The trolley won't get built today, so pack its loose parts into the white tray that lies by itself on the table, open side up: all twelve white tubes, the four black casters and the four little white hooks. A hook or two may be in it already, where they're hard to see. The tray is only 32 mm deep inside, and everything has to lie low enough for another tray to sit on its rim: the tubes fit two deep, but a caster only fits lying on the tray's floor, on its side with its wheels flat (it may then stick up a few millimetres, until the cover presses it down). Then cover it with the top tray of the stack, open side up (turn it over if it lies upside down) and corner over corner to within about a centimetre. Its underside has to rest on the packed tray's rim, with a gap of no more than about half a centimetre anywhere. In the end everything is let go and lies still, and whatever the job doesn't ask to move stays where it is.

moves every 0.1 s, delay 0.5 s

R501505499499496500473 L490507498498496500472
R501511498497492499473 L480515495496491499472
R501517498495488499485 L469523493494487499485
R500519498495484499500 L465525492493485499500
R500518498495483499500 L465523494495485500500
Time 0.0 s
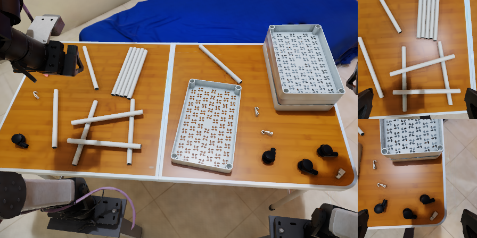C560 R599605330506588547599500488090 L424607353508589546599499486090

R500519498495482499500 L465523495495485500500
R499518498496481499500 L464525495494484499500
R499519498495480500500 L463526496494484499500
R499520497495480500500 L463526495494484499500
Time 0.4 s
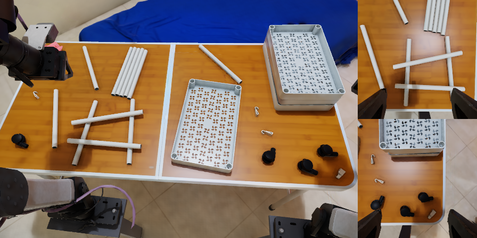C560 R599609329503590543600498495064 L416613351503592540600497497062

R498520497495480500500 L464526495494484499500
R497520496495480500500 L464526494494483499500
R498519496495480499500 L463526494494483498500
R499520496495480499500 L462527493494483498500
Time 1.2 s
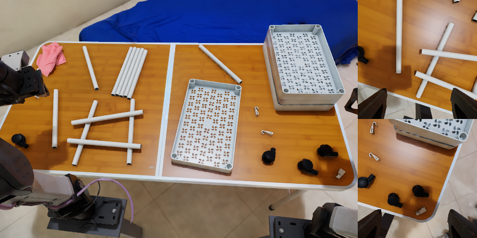C560 R601622327494595532596497528064 L393629346495597524595497531062

R500521495495481498500 L464527492494483497500
R501521494494481498500 L463526492494483497500
R501521493494481497500 L462524493495483497500
R502521492494481497500 L461521494495483498500
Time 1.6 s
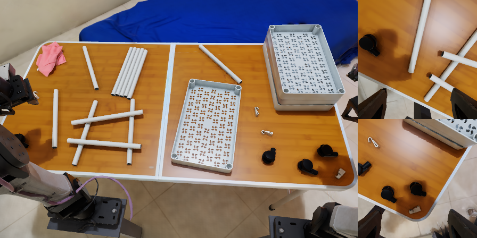C560 R602629327491596525590497544064 L381638344495598517588497548062

R502522491493481496500 L460520495495483498500
R502521492494482496500 L463519495495484498500
R503525491493479495500 L466518494495485497500
R504528490492477494500 L470517493495485497500
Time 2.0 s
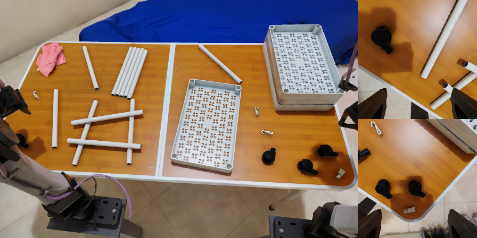C560 R602634326489597521582497557064 L372647341498600508579497561062

R504530490492475493500 L480509495497490499500
R503528491492475493500 L490504497498494500500
R502521493494480495500 L498499498499497500500
R502517494495482495500 L499498499
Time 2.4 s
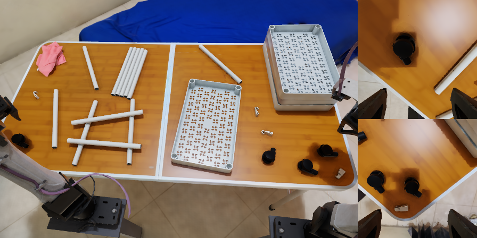C560 R603642325490598514570497572064 L359656339501600502567498574062

R502515493495485496500 L499498499
R500514492494486497500 L499498499
R500513492494488498500 L499498499
R499511492495489498500 L499499499
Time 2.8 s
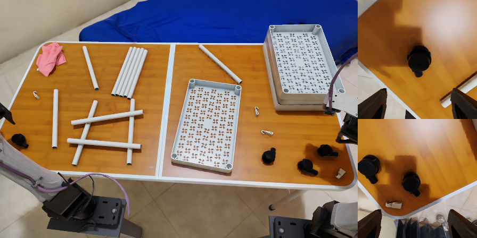C560 R604650324494600507553497585064 L354659339501600500561499579062

R498511492495490498500 L500500498
R498510492494490498500 L501501498
R498510492494490498500 L501501498
R498509492494492499500
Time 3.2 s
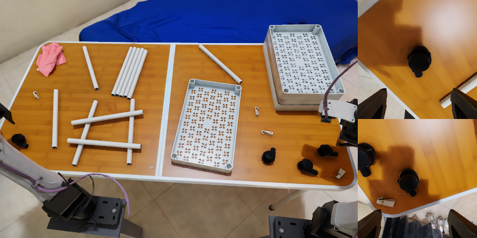C560 R606654324498600505542497591064 L354659339501600500560499580062

R497506491495495500500
R497504491495496501500
R496503491495497501500
R496502491495498501500
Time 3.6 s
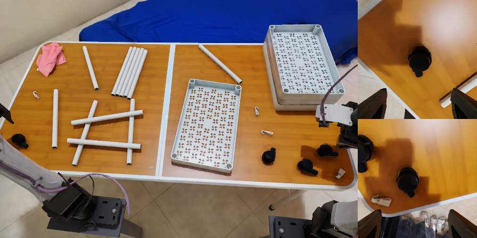C560 R606657323500600504536497593064 L354658339501600500560500580062

R496502491495498501500
R496502491495498501500
R496502492496499501500
R497501494497499501500
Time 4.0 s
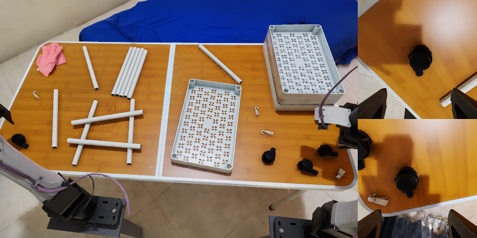C560 R606658324501600503532497595064 L354658338501600499560500580062

R498501496
hold
hold
hold
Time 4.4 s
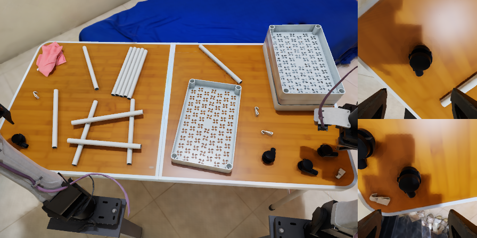C560 R606658322501600501530499595064 L354658338501600499560500580062

hold
R500512500500496500500 L500512501500499500500
R500524499500492500500 L499525502
R501536500501490500500 L499539502500498500500
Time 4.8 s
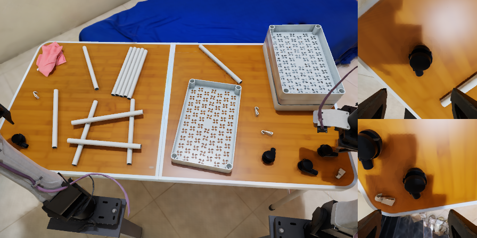C560 R605658321500600499530501595064 L354658338501600499560500580062

R503541504503489499500 L501549502
R505533510505491498500 L500542502
R507527513506494498500 L498534504
R507523515507497497500 L497528505502499502500
R506522512506499498500 L499527503
R505522510505500498500 L501527501
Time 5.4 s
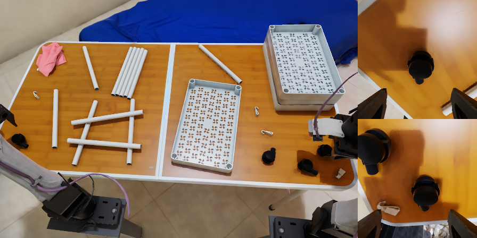C560 R603669317497600494522507597064 L354667338503600498559500581062

R506514511505500498500 L502521501
R506508511505500498500 L502514501
R505505510504500498460 L502508501501499501460
R505505509504501498460 L504506499500499500460
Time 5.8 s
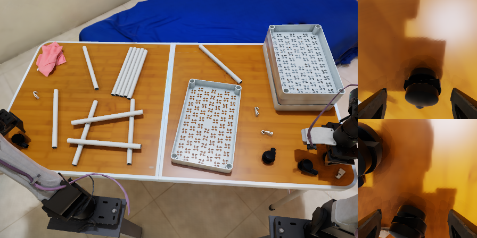C560 R603678318498600495517505598064 L353676339502600499559500581062

R503504505502501499460 L505506498500499499460
R502504502501501500464 L506505498500500499464
R502504502501501500464 L506505498499500499464
R502504502501501500464 L506505498499500499464
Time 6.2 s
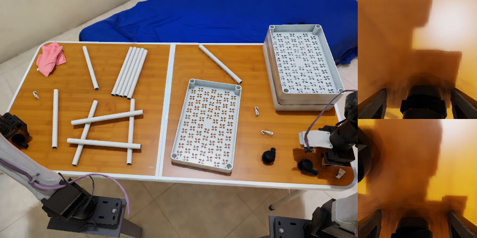C560 R604680319499600498517503599045 L352680340501600500558500581043

R502503502 L506505498
R502503502 L506505497
R502493502 L506492497
R502482502 L505478497
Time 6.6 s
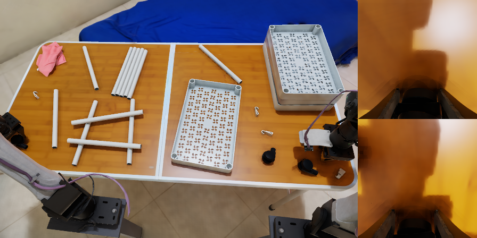C560 R604681320499600498517502599037 L352680340501600500558500581037

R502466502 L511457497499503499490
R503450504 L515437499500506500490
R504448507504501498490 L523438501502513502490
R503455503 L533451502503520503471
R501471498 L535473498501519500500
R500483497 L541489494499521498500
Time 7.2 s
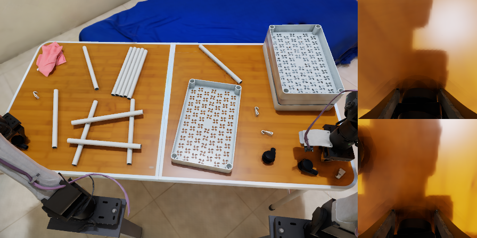C560 R604679319498600496517504599037 L355680338504600497558500582037

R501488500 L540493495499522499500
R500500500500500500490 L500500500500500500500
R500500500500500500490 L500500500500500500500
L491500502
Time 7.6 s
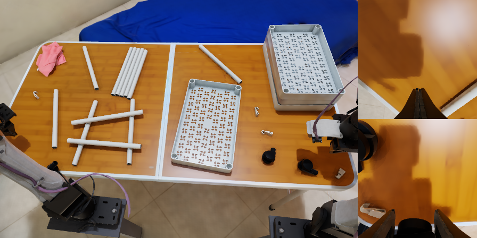C560 R605667321500600499517501599037 L360665339500600500566500575000

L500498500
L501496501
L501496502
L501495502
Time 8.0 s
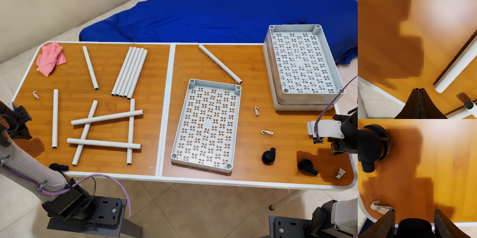C560 R604666319498600496517504599037 L370667336504600496575499566000

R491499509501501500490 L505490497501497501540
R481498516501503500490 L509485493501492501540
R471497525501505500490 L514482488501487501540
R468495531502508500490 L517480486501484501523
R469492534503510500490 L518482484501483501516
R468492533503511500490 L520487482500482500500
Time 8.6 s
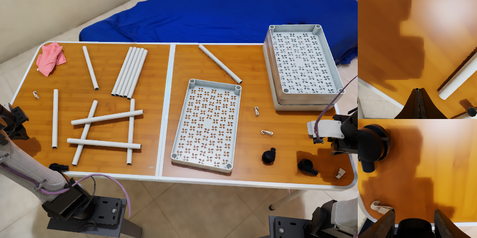C560 R604666319498600496516504599037 L369667336504600496573499568007

R467492532503512501490 L522491481500482500500
R466493532503512501490 L522493481500481500500
R477494523502511501490 L516494487501486501500
R476494523502511501490 L515495488501486501500
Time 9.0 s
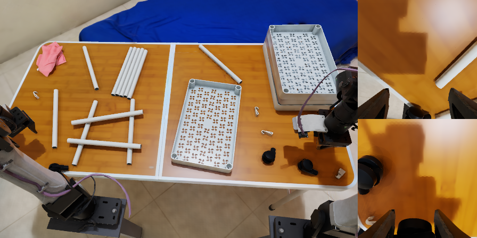C560 R593666327499600495515505599037 L373663332503600498564500577062

R473493525502511502490 L517497487501485501500
R466492532502510502490 L520498483501483501500
R474493525503508502490 L514497489501487501500
R474494524502509502490 L513496490502487501500
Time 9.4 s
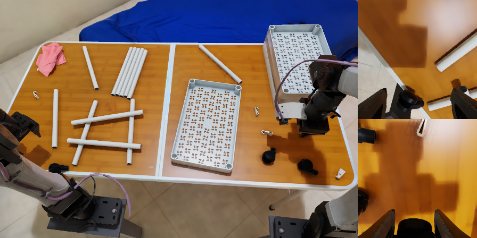C560 R583666336500600497520503598037 L379661326503600498551501586062

R473494524502510502490 L515497489501486501500
R465493532502510502490 L520498484501484501500
R472494524502508502490 L514497489501488501500
R473494522502508502490 L511497491501490500500
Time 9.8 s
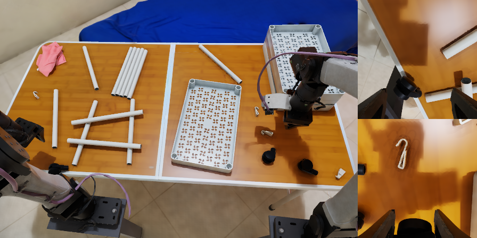C560 R574665343500600498524502597037 L385661321502600498538501592062

R473494523501509502490 L510499493500491500500
R466493530502510502490 L512500491500491500500
R473495524502508502490 L509498493500493500500
R473495521501508501490 L505498496500495500500
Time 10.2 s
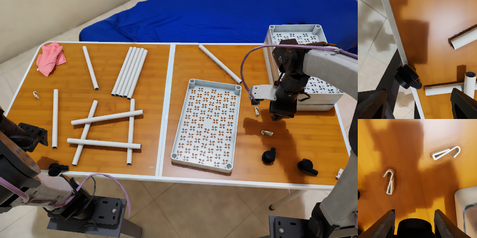C560 R567664349500600499529501596037 L389660317501600499528500596062

R473494522501509501490 L502498498
R467494530502509501490 L502499498
R474495521501507501490 L502499498
R476496518500507501490 L502499498
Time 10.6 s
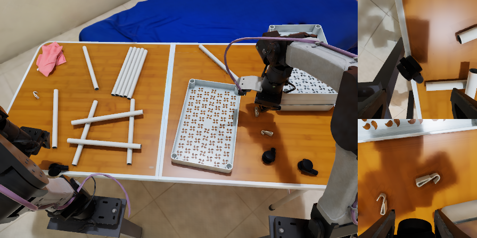C560 R558664357500600500533500594037 L391660315501600500519500598062

R481495517500508501490 L502499499
R479495520501508501490
R479496517501507501490
R483497512500506500490
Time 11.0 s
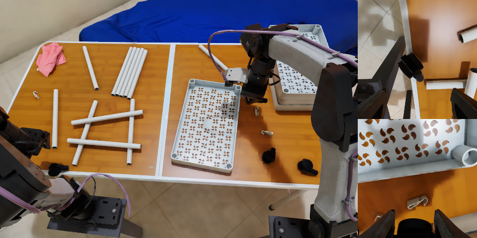C560 R549663364500600501537499593037 L392660315500600500517500599062

R487497511500505500490
R490498509500505500490
R492498509501505500490
R492498508501504501490
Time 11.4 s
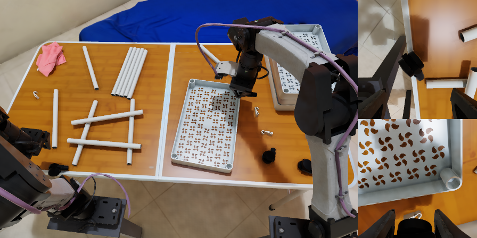C560 R542662371500600502542499591037 L392660314501600500516500599062

R491497509501504501490
R491497510501504501490
R492498509501503501490
R495499505501503500490
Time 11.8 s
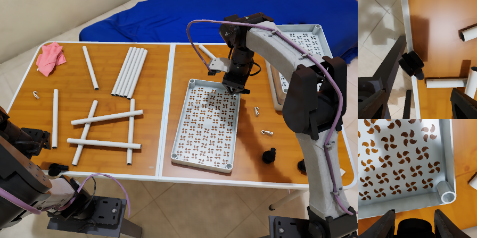C560 R538662373500600501544499590037 L392660314501600500516500599062

R497499503
R498499503
R498499505502503501490
R498499505502502501490
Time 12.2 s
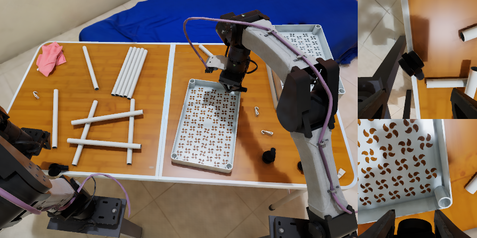C560 R536662375500600501545499589037 L392660314501600500516500599062

R498499505
R498499505
R498499505
R499500503
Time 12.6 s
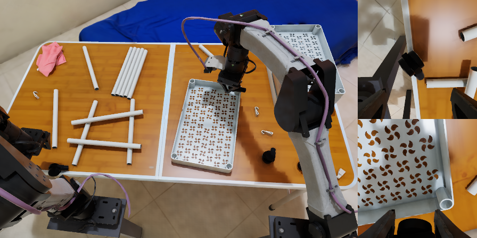C560 R535662375500600500546500589037 L392660314501600500516500599062

R499501502
hold
hold
hold
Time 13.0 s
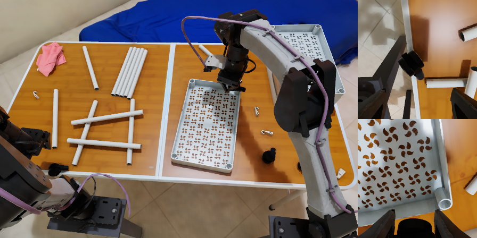C560 R535661376500600502547499588037 L392660314501600500516500599062

hold
R500515498498500499490 L499501500498497500495
R500528498497500499490 L499502501495493499495
R500543496496500499490 L498503501491488499500
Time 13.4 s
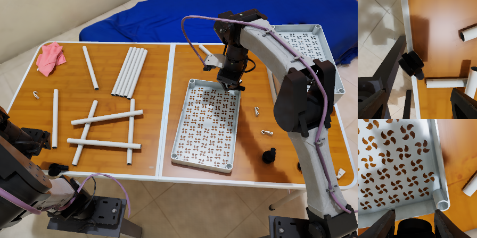C560 R535661376499600502547498588037 L392660314501600500516500599062

R499551496496500498490 L496503501488483498500
R498538498 L493500502491485500500
R497527502 L492499502490483501500
R497526501 L494500501488481501500
R497525501 L494501502485479500500
R496524501 L494501501484478500500
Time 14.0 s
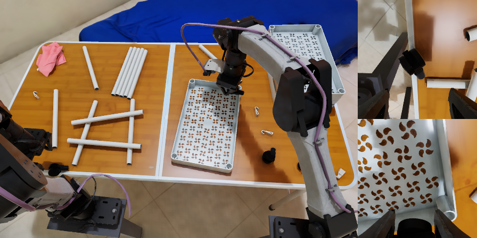C560 R535669375500600499547500588037 L393661314503600494511505599058

R497524501499500502514 L495502499484478500500
R497523501498500503507 L497502497485479500500
R497523501498500503506 L498506495486481500500
R498514498498500502500 L499508494486483499500
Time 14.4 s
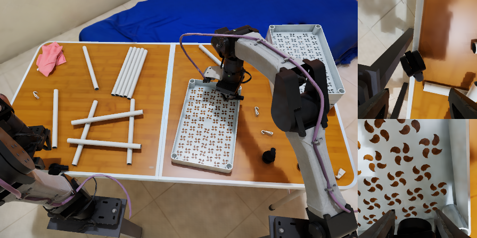C560 R536674375503600499547499588037 L392663316506599485495515599058

R499490498 L501516490490488500500
R499473498501500502500 L502521488493492500500
R502460495 L502521488496496501500
R505446492502500502500 L501519490496498500500
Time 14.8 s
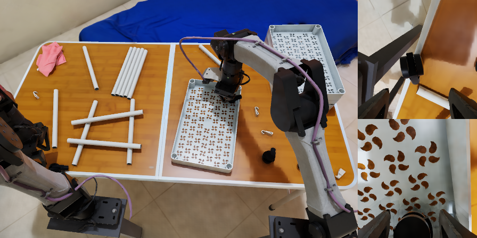C560 R535678376503600500547499588046 L391665317511596474476528593058

R506437492504500503500 L499515493497498501500
R514439485505499503500 L498513493
R522450474504499503500 L499513492
R529465466 L499513492
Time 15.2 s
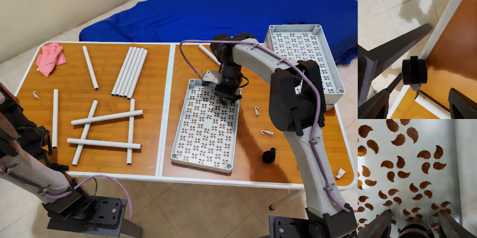C560 R535680375502600498547500588044 L392669315515593468467536587058

R531474469503499502500 L499510493
R529478473505498502500 L498506494
R527478474505497502500 L498503494
R526477475506497503500 L498503494497499499500
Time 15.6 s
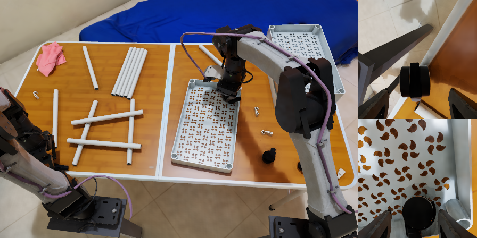C560 R536670371501600499547500588044 L393674314514593467466536587058

R527477475506497503500 L499502493497499499500
R528479473505498502500 L499502493497499499500
R528480473505497502518 L500502494497500499500
R528481471504497502518 L501501496
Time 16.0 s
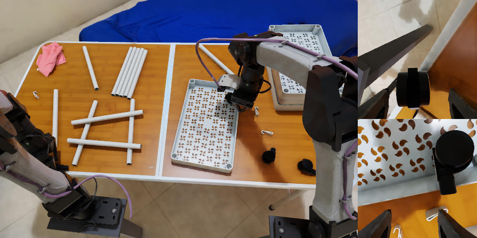C560 R547667356502600495547503588044 L393676313514594468466535587058

R528483470504497501511 L501500497
R528483470504497501500 L501499498
R528484469504496501500 L501499499
R529485469503496501500 L502499499
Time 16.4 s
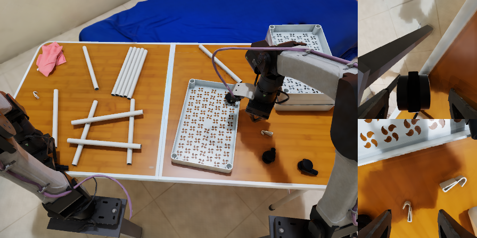C560 R555665347502600496547502588048 L392676312514593467465536586058

R529485468503496501500 L502499499
R529486467502496501500 L501499499
R528487466502496501500
R526488466501496500500
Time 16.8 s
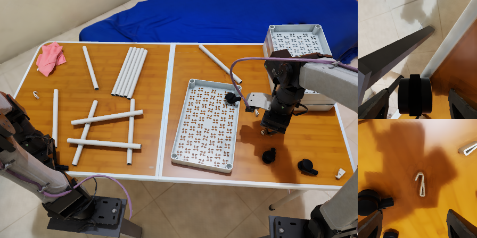C560 R565663335501600497546502589062 L392677312514593466465537586058

R523490468501496500500
R519491471500495500500
R516491475499496500500
R512492479499496500500
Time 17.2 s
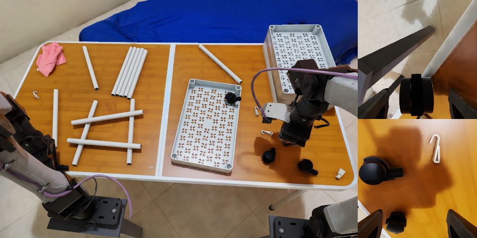C560 R574661326501600498546501589062 L392677312515593465465538586058

R510492481499496500500
R508493482499496500500
R507493483499497500500
R507493484
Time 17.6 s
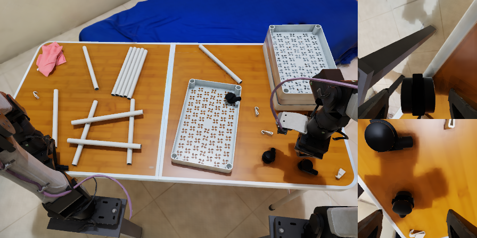C560 R581660318501600500546500589062 L392676311515593465465538586058

R507493484
R507493484
R505493486
R502494488
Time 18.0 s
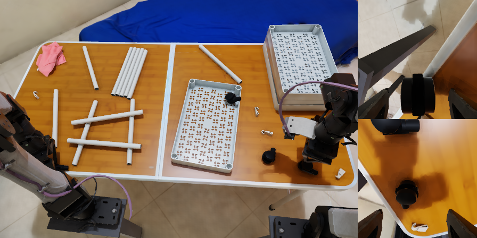C560 R584660314501600500544500590062 L392676311515593465465538586058

R501494490
R500494491
R500494491
R500494491
